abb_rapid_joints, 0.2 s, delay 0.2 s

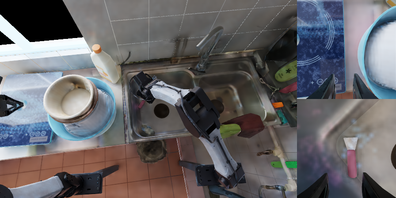R joints 37 145 102 -30 2 73, 428 -2 82, 26 15 -95, -57 -78 -27, 45. L joints 37 90 93 -79 20 32, 291 454 396, 39 -13 -91, 0 -99 14, 25. Camera 104 -2 859, 36 -2 -93, -6 -100 0
T_ROB_R: MoveAbsJ [36.6,144.8,101.7,-29.8,2.1,73.2], vmax, fine, tool0;
T_ROB_R: g_MoveTo 45.1;
T_ROB_L: MoveAbsJ [36.6,89.8,93.2,-78.6,19.8,32.0], vmax, fine, tool0;
T_ROB_L: g_MoveTo 25.4;

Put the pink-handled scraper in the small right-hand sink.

T_ROB_R: MoveAbsJ [37.1,147.0,101.5,-30.1,0.5,73.2], vmax, fine, tool0;
T_ROB_R: g_MoveTo 45.5;
T_ROB_L: g_MoveTo 25.9;
